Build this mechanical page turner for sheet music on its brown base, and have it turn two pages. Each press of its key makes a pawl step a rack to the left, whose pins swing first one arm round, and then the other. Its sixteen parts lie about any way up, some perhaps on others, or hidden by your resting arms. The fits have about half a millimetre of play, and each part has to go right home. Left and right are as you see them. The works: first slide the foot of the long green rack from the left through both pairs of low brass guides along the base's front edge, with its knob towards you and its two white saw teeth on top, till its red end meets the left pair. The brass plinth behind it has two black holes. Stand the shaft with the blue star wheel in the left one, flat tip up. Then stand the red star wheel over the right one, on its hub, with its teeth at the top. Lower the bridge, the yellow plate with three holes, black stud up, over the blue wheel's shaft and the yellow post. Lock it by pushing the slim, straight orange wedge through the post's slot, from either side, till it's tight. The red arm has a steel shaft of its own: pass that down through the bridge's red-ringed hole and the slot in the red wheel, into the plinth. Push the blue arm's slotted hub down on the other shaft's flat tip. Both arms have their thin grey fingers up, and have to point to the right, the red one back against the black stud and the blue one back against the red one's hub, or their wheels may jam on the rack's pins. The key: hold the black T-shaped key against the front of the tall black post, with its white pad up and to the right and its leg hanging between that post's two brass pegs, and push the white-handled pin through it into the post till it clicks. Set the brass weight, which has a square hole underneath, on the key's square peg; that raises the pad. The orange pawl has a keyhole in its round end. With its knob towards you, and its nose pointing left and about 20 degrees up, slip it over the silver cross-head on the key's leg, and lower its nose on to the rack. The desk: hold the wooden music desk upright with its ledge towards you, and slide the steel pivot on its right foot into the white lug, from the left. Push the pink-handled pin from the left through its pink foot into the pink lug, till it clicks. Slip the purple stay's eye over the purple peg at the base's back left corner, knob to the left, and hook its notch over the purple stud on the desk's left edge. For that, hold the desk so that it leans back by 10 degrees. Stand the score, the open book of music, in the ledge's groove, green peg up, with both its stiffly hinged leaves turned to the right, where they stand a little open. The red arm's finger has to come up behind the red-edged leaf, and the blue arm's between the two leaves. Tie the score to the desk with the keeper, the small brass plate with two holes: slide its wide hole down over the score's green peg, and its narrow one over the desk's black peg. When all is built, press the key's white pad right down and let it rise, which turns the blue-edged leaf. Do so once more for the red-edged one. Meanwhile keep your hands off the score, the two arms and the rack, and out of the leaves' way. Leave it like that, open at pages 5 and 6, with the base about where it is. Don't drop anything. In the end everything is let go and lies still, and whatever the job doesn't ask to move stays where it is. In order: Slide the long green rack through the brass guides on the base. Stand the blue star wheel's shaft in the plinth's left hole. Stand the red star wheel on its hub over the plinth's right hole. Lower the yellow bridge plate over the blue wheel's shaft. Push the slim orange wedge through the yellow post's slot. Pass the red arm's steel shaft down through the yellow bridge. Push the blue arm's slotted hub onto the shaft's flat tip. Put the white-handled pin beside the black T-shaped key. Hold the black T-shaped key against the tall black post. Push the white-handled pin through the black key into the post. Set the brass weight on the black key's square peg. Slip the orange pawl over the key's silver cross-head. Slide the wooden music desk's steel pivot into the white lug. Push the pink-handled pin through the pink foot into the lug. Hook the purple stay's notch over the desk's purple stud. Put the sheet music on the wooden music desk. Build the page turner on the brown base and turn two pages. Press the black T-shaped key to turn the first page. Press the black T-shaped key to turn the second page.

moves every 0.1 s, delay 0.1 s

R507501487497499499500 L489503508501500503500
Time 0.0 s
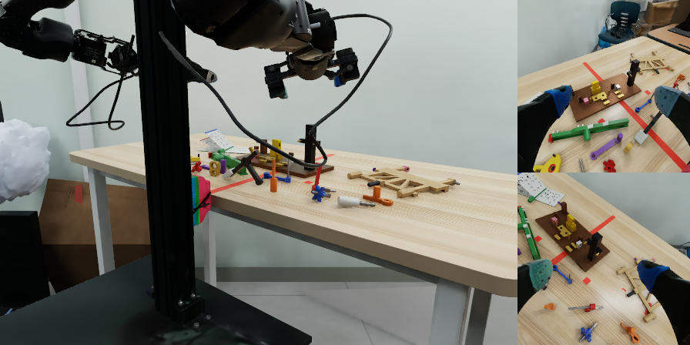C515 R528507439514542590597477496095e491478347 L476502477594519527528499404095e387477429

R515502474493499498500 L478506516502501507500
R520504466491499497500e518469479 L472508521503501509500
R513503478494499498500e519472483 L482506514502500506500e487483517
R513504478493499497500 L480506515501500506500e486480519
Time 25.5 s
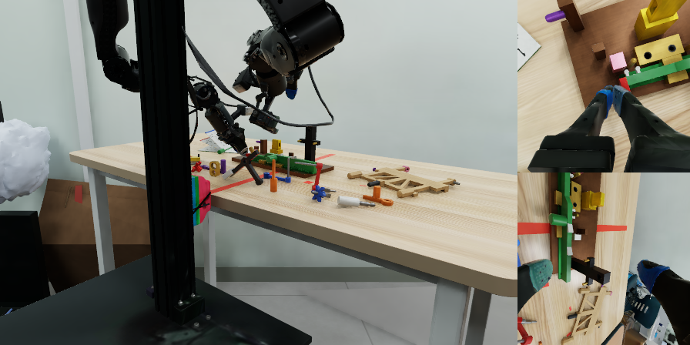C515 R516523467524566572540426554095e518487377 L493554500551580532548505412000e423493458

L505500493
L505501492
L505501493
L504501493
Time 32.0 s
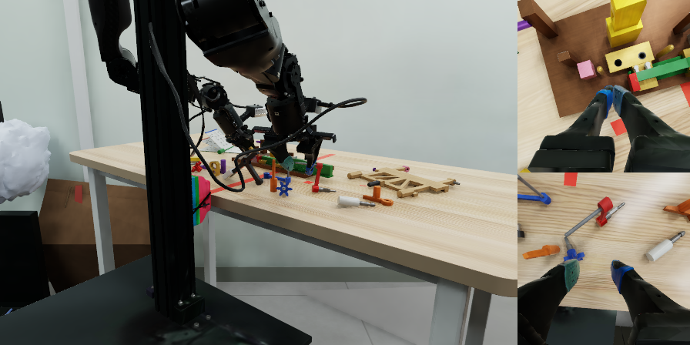C515 R520546421523589539585501448034e493482351 L499555494550580533548506412000e427494455

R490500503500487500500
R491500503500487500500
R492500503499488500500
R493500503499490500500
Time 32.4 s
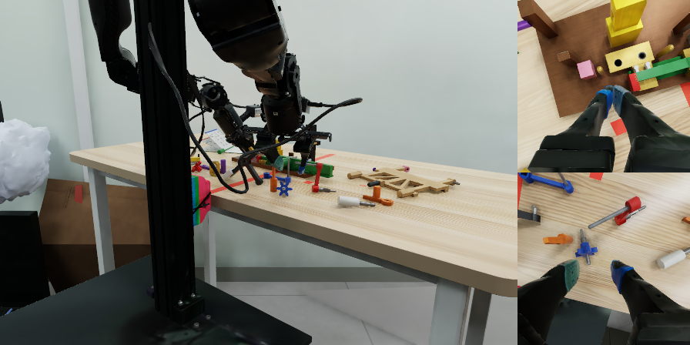C515 R516546421516590541592501461034e495481350 L499555494550580533548506412000e427494455

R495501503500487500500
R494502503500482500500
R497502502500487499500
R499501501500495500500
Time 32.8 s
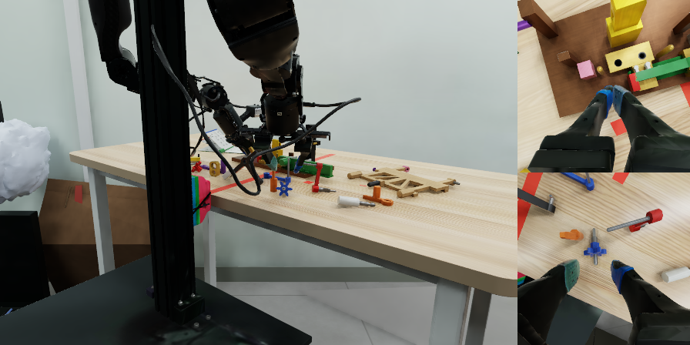C515 R514546423508589544598501480034e499480350 L499555494550580533548506412000e427494455

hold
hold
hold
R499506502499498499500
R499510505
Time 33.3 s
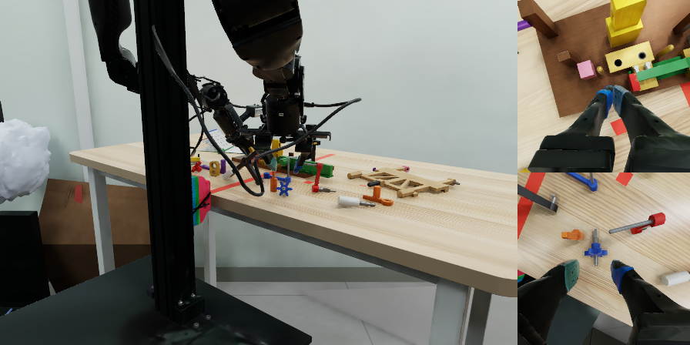C515 R514547423507590544598501481034e500480350 L499555494550580533548506412000e427494455

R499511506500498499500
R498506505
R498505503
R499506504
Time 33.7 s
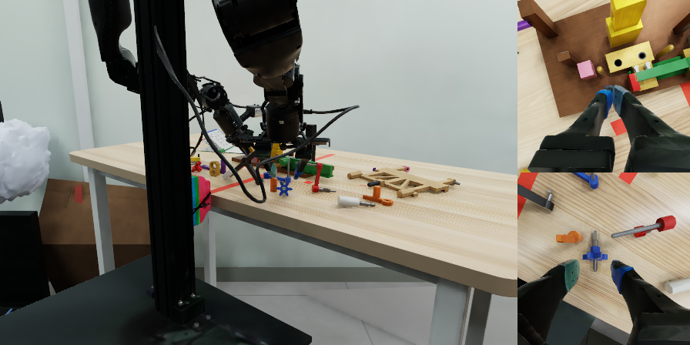C515 R514550424508590543599500483034e500482352 L499555494550580533548506412000e427494455

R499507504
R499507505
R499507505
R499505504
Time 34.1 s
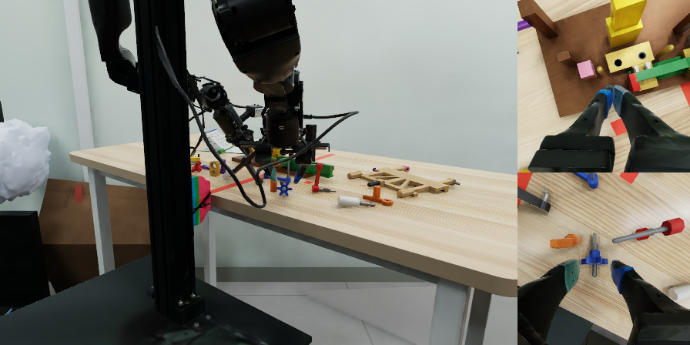C515 R514553425508590543599500483034e500483354 L499555494550580533548506412000e427494455

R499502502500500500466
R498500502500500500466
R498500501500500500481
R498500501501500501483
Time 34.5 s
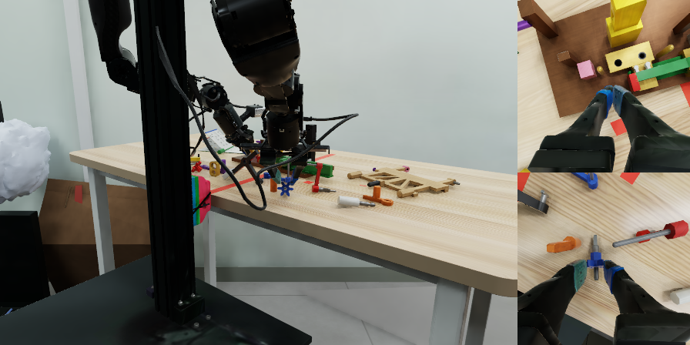C515 R514554426508590543599500483018e500484355 L499555494550580533548506412000e427494455

R498500501501500501483
R499500501500500500483
hold
hold
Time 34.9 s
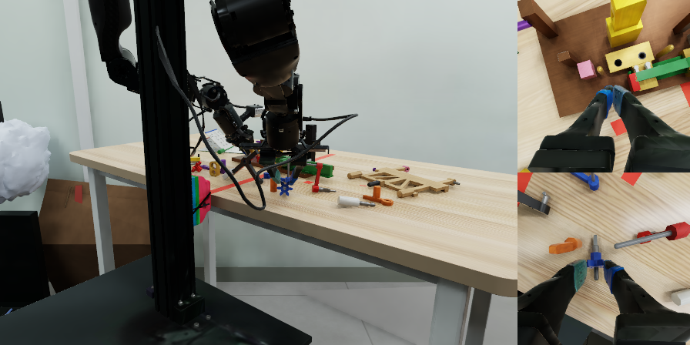C515 R514553426508590544599500483018e500484355 L499555494550580533548506412000e426494456

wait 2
R499487498501499500490 L499491494493504500500
R498473497503499500490 L498483488487508499500
R500469498509497499490 L499470482486509498500
R501472499515495498490 L499463475485509499500
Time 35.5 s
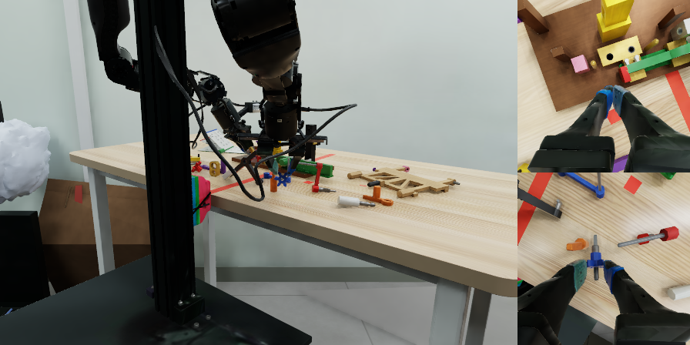C515 R513545427507586550599501485018e500481351 L497549489551585516542492409000e424494457

R500479498514495498490 L502464472487508498522
R499483498511495499490 L502468475490507498522
R499484499511495499490 L501472475490507498515
R500485500511496499490 L503474475490506498500
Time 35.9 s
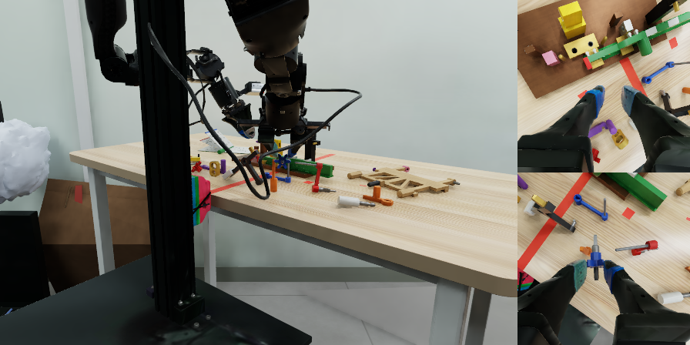C515 R513538427504576565600502491018e501474345 L498538479553585497533477409021e421493458

R499487501511496499490 L504476473490506499500
R500488502510496499490 L506477473490506499500
R500491503511495498490 L510478472489507498500
R500491505513495498490 L513478471488508498500
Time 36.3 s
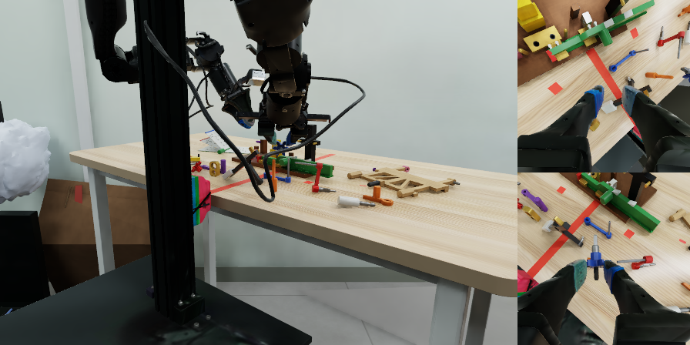C515 R512532429501561579600502498018e502471343 L498529466552582477524460411022e422493459

R500495503509496499490 L511484479491506498500e508496510
R499497505510496499490 L511488480490506498500e508494513
R499497510515494498490 L511492478487508500500
R500499506509496499490 L508495486491506500500
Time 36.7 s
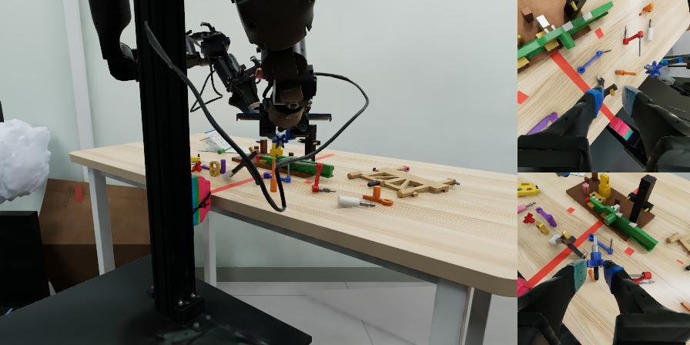C515 R511530431497549587600500504018e502472344 L502523458551577461516447417022e425492461

R500502508509497499490 L508497489491506499500
R498500513515495499490 L507498487487508500500e512493512
R498503515516494499490 L506498491491505500500e508493513
R499504514515495499490 L502500500
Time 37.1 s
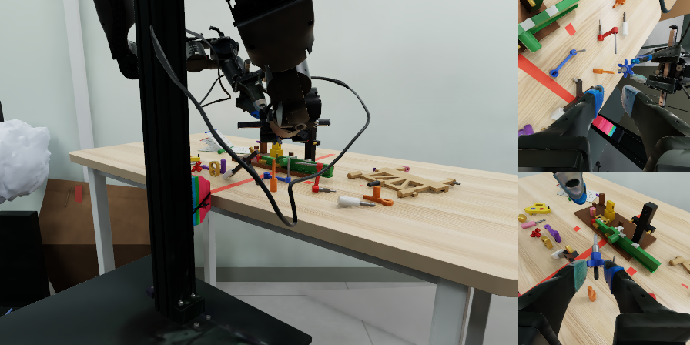C515 R511529435491531595599497510018e502477347 L505522452547568444509434426022e430491463

R500503510509497500490 L500500502
R500503508508497500490 L502499501
R499499508511496499490 L502499501
R499501508510497499490
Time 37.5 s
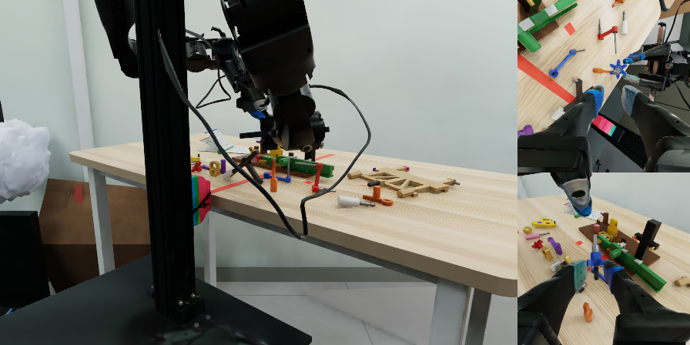C515 R510530440486515598599494515018e502482353 L505522452547569444509434426022e430490465

R500501505506498499490 Le499496506
R500499505506498499490 Le498496506
R500496505509497499490 L499501502
R500496507510497499490
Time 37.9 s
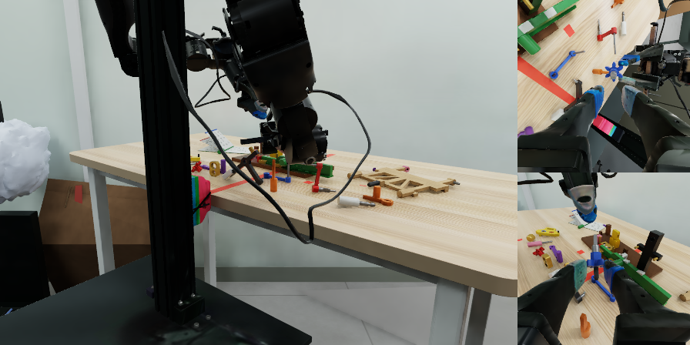C515 R509529442482504598598491518018e503486358 L506522452547568444508434426022e430489466

R501498505507498499490
R501500503
hold
hold
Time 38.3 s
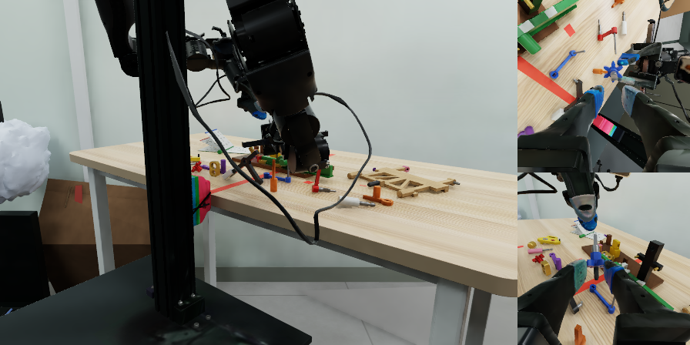C515 R509528443480496598597490520018e504488362 L505522452547568444508434426022e430489466

hold
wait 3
L503504495500499499500
L506507491500498498500
L505508489500498499500
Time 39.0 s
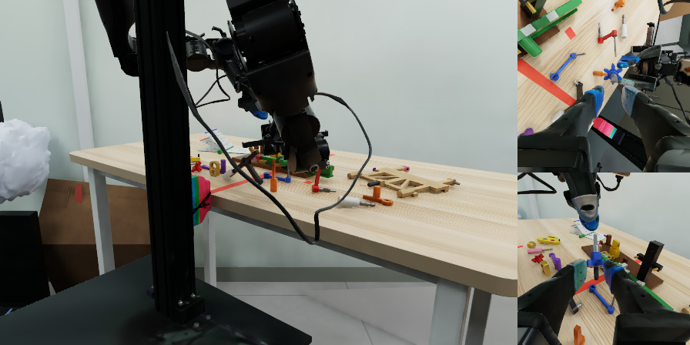C515 R509528443480496598597489520018e504488362 L507522452549568445508434425022e430489466

L502506490
L502505493
L503506494
L503507493
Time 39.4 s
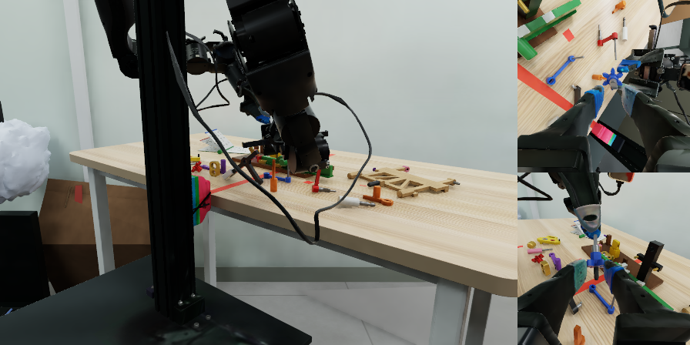C515 R509528443480496598597489520018e504488362 L508524450550568446509434426022e430490464

L503507492
L503506493
L502505494
L501504496499500500479
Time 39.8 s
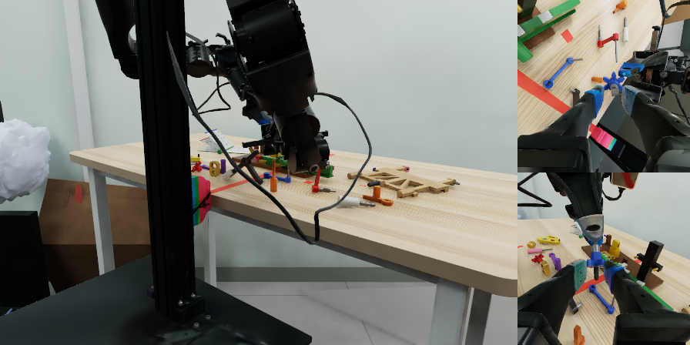C515 R509528443480496598597489520018e504488362 L510526448550568446510434426022e431491463

L500502496499500500479
L499502498500500500491
L499502499500500500492
L499502498500500500492
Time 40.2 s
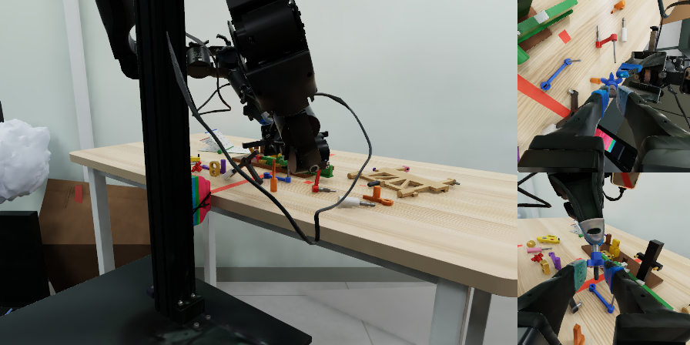C515 R509529443480497598597489520018e504488362 L510526447550567445509433426009e432491463

L499502498500500500492
L499502498
hold
hold
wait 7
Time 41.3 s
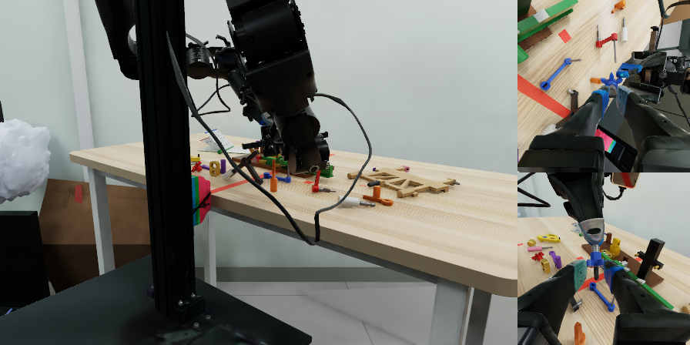C515 R509529443480497598597489520018e504488362 L510527447551567446509433426009e431491463

R500499500500500500514
R501499500500500500507
hold
R501506498 L502497501
R501505499 L502497502
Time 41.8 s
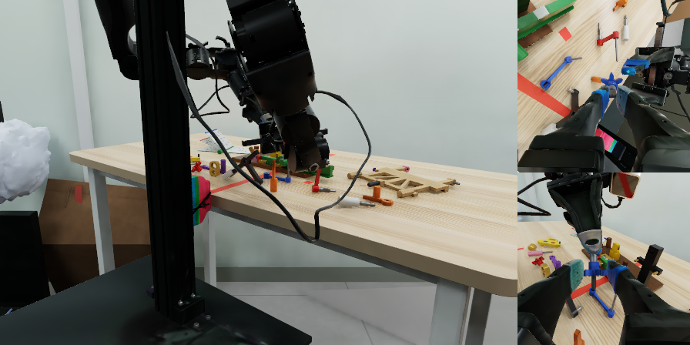C515 R509527444479495598597489520025e504488362 L509528447550568446509434426009e431491462

R501504499 L501498501
R500503499
R501496494
R502491489
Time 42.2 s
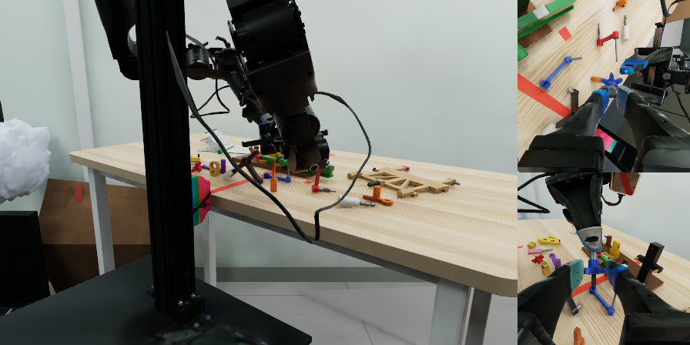C515 R509528444479496598597489520025e504487361 L509528447550567446509433426009e431491462

R504485484
R504483482
R502489489 L499500509504500501493
R500496496 L497500516507500503493
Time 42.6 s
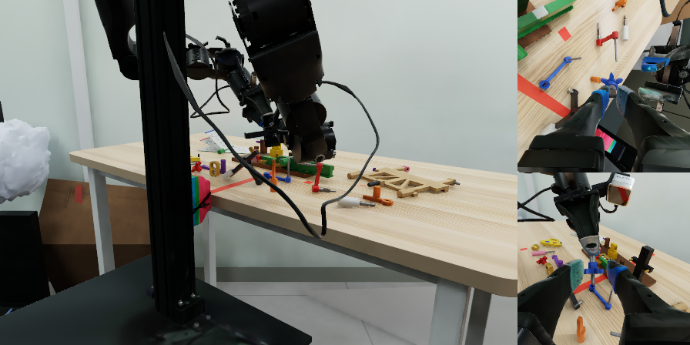C515 R511523437480497598597489520025e505483355 L509527447550568446509434426009e431491463

R498501503494500502540 L497502521509499504493
R498503505487501505540 L498503521510499504493
R496505511484501505540 L498504520509500504493
R494508516484501505536 L498505520508500504493
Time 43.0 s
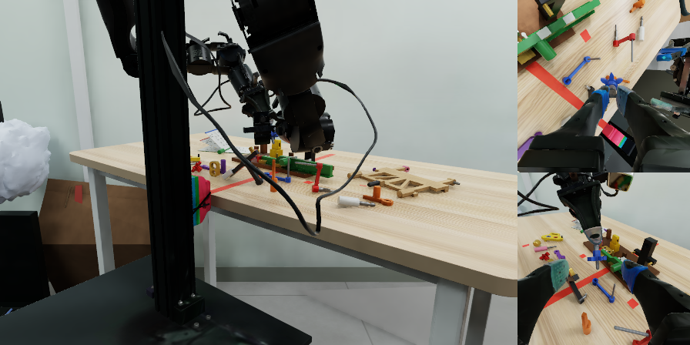C515 R510525439481509598598496519064e505482354 L509528455547575454513443419009e432489466

R492510521485501505523 L498506521508499504493
R491512525486502505509 L497507521507499504493
R490513529486502505500 L497507521507499503493e501491512
R489515530486501505500 L497507521507500503493e501491512
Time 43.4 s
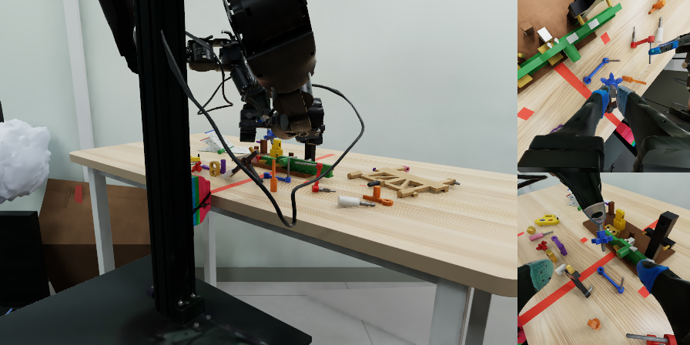C515 R508532448483535592598508515094e503485357 L508530463544582463516453413009e434487469

R489514530486501505500 L498507522507500503493
R490514530486501505500e501515527 L499507521507499503493
R492511525488501505500e503511525 L499507521507499503493
R494510521489501504500 L499507521506499503493
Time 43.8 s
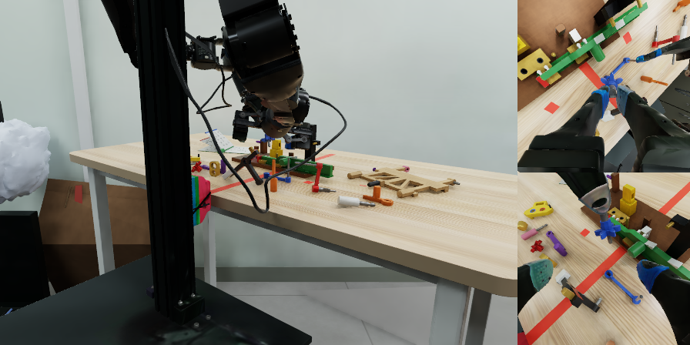C515 R503538459480552583598518512094e502490365 L507533471540587471519461410009e435484472

R497505511494501502500 L499509528509499504493
R498499506 L500511533511499504493
R500499501 L501508523508500503493
L500507520508499503493
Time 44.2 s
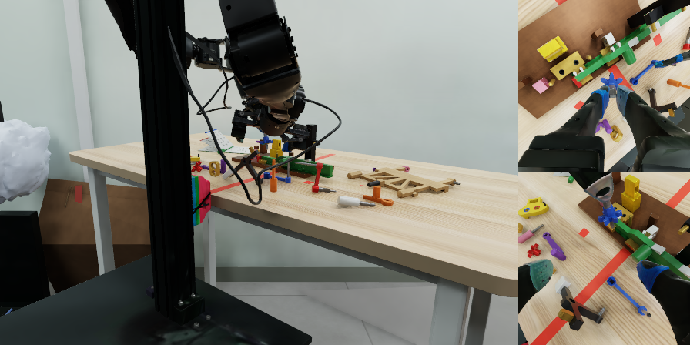C515 R503540461480556581597521510094e502492370 L507536481536591481522472406009e437482474

L500508521509500504493
L500507521508499504493
L500506517507499503493
L500505513505500502493
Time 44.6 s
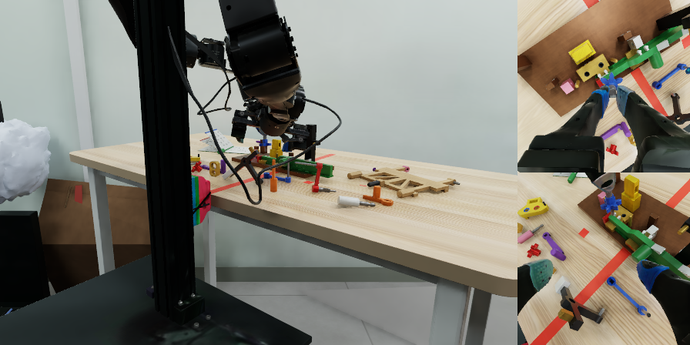C515 R503540461480556581597521510094e502492370 L506539490532595493524485404009e440481475

L500504510506500502493
L500504509507500502493
L501504506506500502493
L501503507506500503493
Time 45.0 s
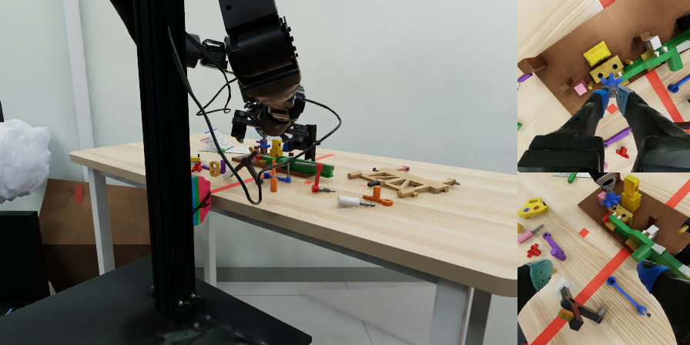C515 R503540461480556581597521510094e502492370 L506541493529596500524493403009e442480475

L501503508506499503493
L501503508506499502493
L500502505504500501493
L500501502
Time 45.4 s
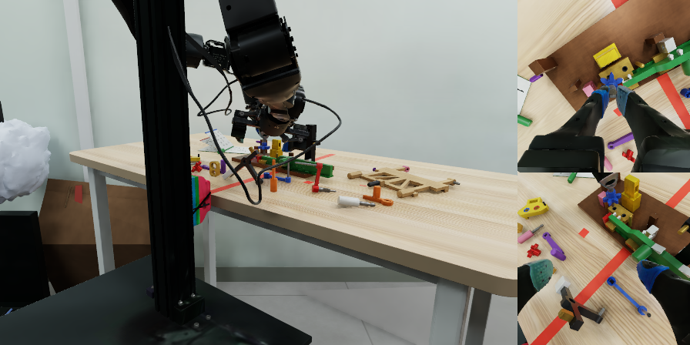C515 R503540461480556581597521510094e502492370 L506542496526596507525500403009e443480475

hold
hold
hold
hold
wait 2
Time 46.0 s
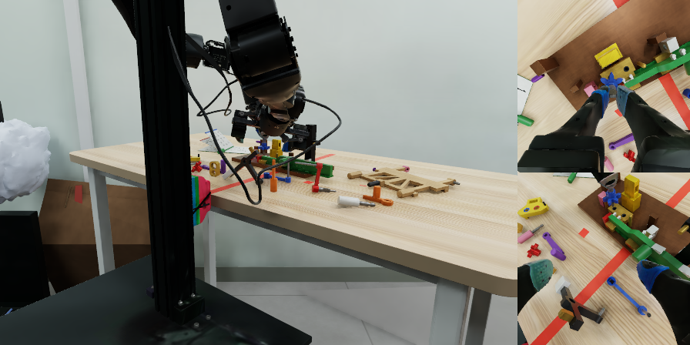C515 R503540461480556581597521510094e502492370 L506542496526596507525501403009e444480475

L501501500
L501503499
L501503499
L500502499
hold
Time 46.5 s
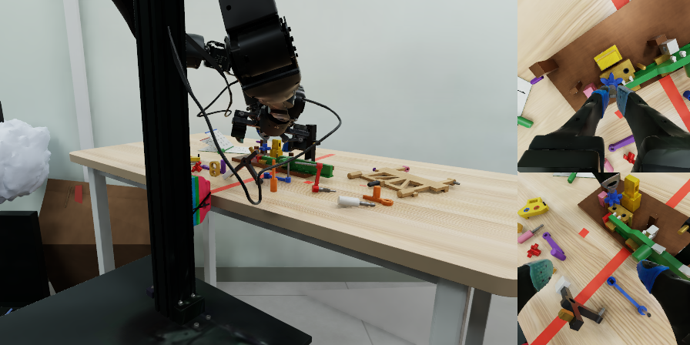C515 R503540461480556581597521510094e502492370 L507543496526596508525501403009e444480474

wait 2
L499502499
L499504499
L499505499
L499506499
L500507498
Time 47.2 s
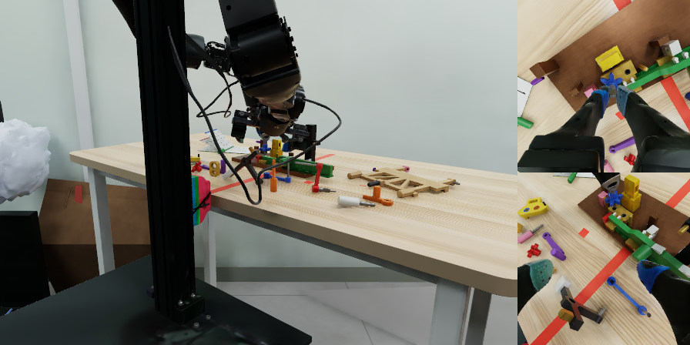C515 R503540461480556581597521510094e502492370 L507543496526596508525502403009e444480474

L499509498
L498510498
L500500500500500500493
L500500500
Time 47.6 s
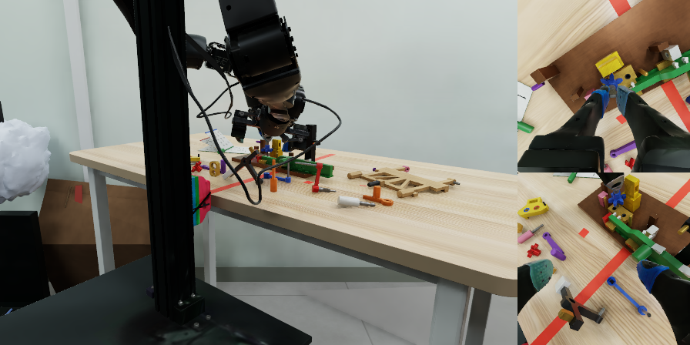C515 R503540461480556581597521510094e502492370 L508544497527596509524502403009e445480474

hold
L499502500
L499499500
L499497501
L497498500
L494500498499499500493
L493501497
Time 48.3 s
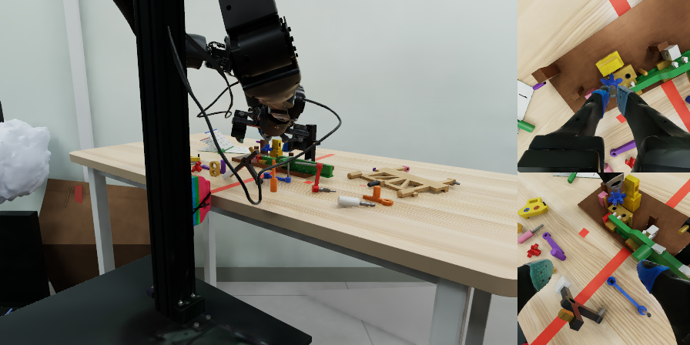C515 R503540461480556581597521510094e502492370 L508543497528596509524502403009e445480474

L493502496498499501493
L496501498
L498500499
hold
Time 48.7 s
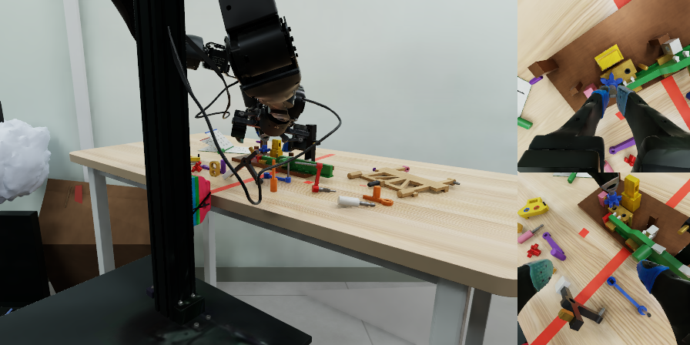C515 R503540461480556581597521510094e502492370 L506544496527596508525502403009e443480474

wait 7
L502499500
L504497500501500499493
L504497500
L503498500
